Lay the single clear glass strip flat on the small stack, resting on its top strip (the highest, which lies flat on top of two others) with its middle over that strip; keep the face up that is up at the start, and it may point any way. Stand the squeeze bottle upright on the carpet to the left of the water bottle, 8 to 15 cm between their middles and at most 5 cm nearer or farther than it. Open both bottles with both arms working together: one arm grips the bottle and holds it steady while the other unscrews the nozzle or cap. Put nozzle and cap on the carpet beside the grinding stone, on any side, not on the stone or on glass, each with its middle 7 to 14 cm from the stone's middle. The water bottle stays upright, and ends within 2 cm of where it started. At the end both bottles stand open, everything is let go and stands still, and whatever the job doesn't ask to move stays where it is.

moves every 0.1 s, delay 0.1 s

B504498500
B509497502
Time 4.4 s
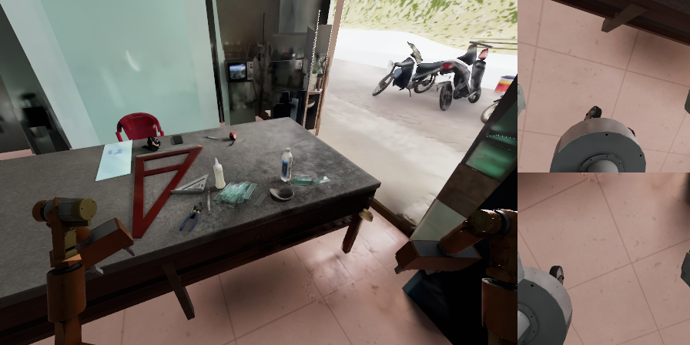C535 R618655339500598518600500497084e626647272 L391653345502598519578486560084e406648283 E500536

B514495503
B517494504
B518493504
B518493505
B518493505
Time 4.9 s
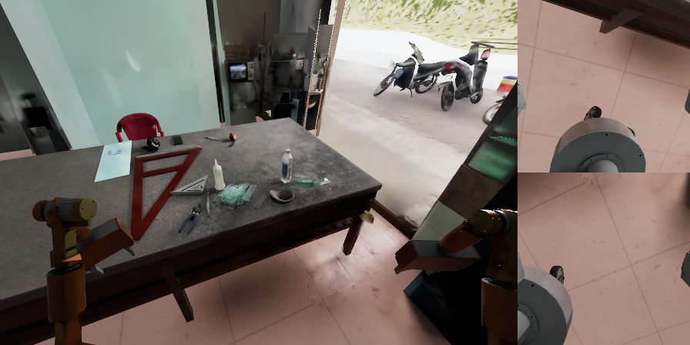C535 R619651340500598518600500497084e627643272 L392649346502598519579486560084e407644283 E500536

B519493505
B519493505
B519493505
B518493505
B518493505
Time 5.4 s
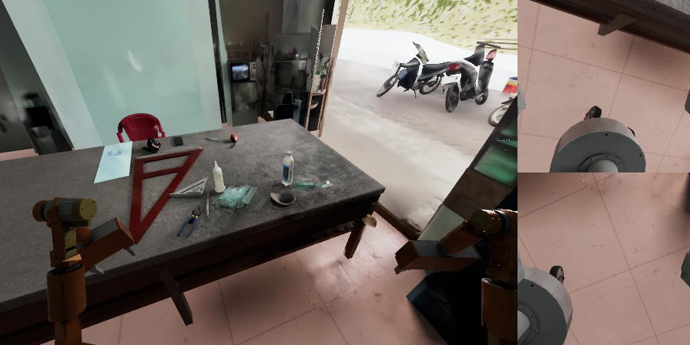C535 R618655338500598518600500498084e627647271 L392652343502598519578486561084e407647280 E500536

B518493504
B518492504
B518492505
B518492505
B518493505
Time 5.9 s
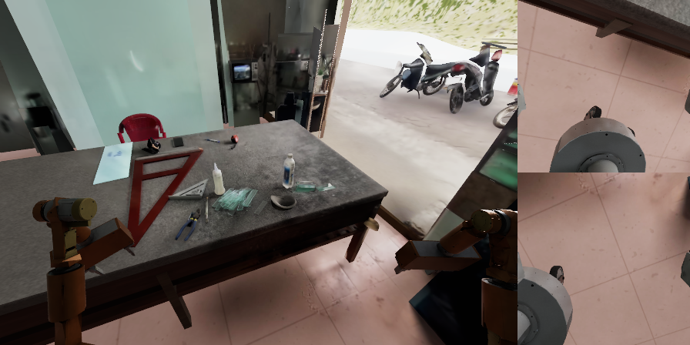C535 R614656338500598518600500498084e623648270 L388653341502598519578486561084e404648279 E500536

B519493505
B519493505
B519493505
B518493505
B518493504
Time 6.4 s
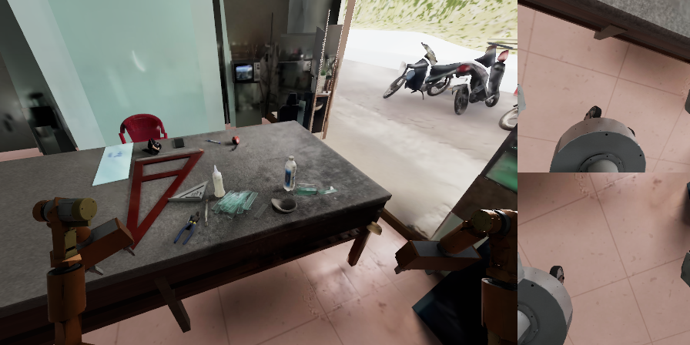C535 R617654338500598518600500498084e626646270 L390652341502598519578486561084e406647278 E500536

B518493504
B518493505
B518493505
B518493505
B518493505
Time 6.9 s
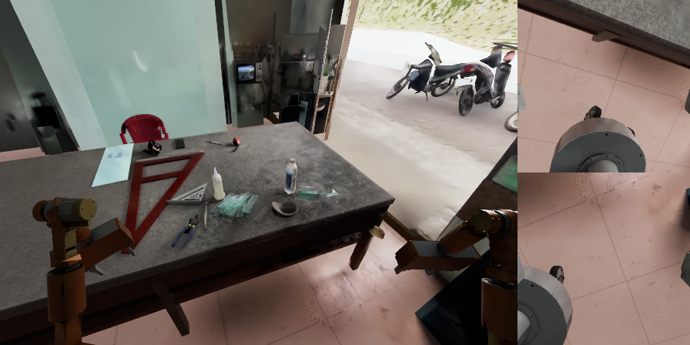C535 R619653339500598518600500498084e628645271 L393651344502598519578486561084e408646281 E500536

B518493505
B519493505
B519493505
B519492505
B518492504
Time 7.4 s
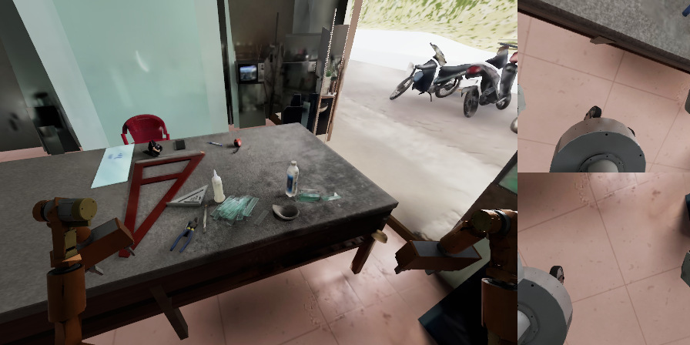C535 R620655343500598518600500497084e629647275 L394653348502598519578486560084e409648286 E500536

B518492505
B518493505
B518493505
B518493505
B518493505
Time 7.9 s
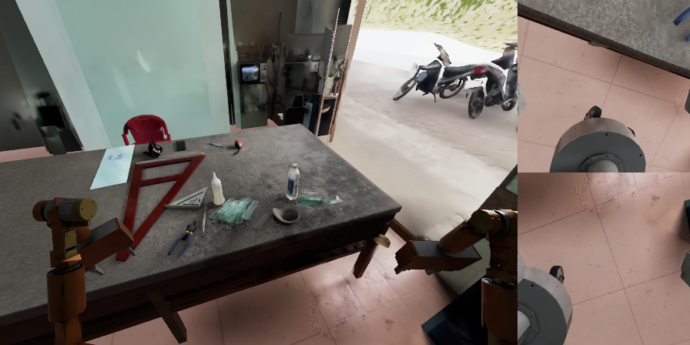C535 R617654337500598518600500497084e625646269 L391651344502598519579486560084e406646281 E500536

B518493505
B518493504
B518493504
B518493505
B518493505
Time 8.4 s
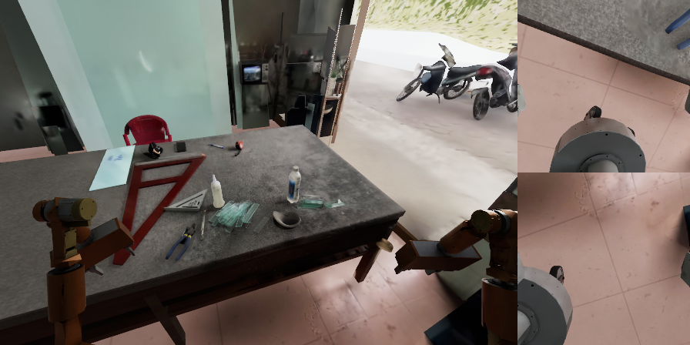C535 R617654343500598518600500500084e628646276 L391652343502598519577486563084e408647280 E500536

B519493505
B519493505
B519492505
B518492504
B518492504
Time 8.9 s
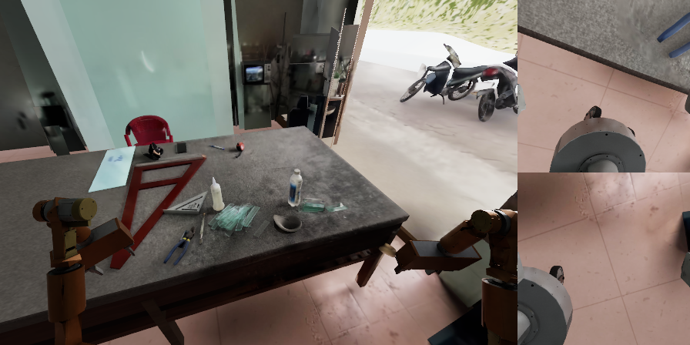C536 R618658341500598518600500497084e626650274 L392656348502598519579486560084e407651285 E500536

B518493505
B518493505
B518493505
B518493505
B518493505
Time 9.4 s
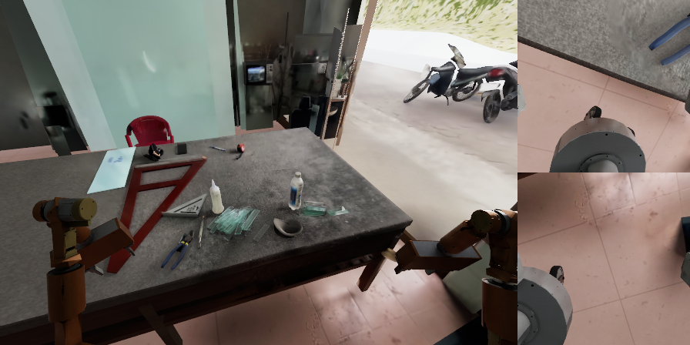C535 R615659338500598518600500497084e624651271 L389656344502598519579486560084e404651281 E500536

B518493505
B518493505
B518493505
B518493505
B519492504
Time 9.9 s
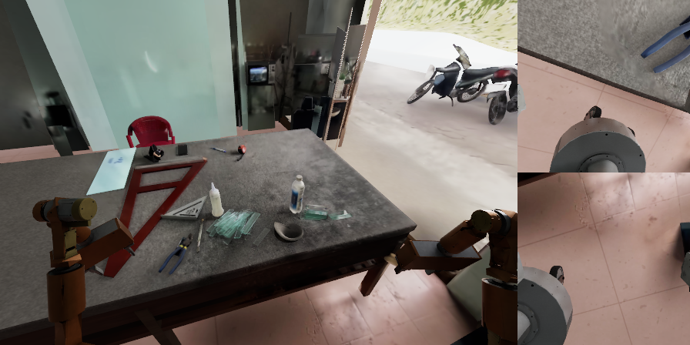C535 R615655337500598518600500497084e623647269 L388653342502598519578486561084e403648279 E500536

B519492504
B519492505
B518493505
B518493505
B518493505
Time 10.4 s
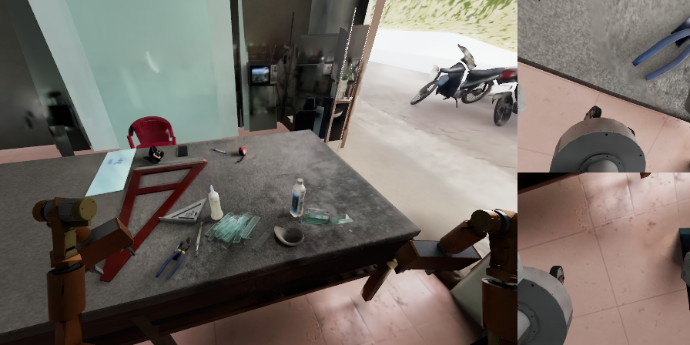C535 R617655339500598518600500498084e626647271 L390652341502598519578486561084e407647279 E500536

B518493505
B518493505
B518493505
B518493505
B518492504
